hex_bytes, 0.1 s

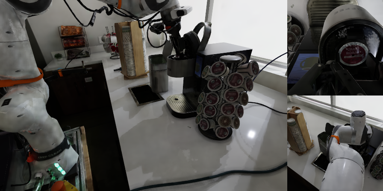R 170 188 725, 26 97 3, -13 0 99, 50. Camera 495, -4 49 87, 100 9 0

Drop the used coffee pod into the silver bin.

7FA7FE7E1800800800E3A
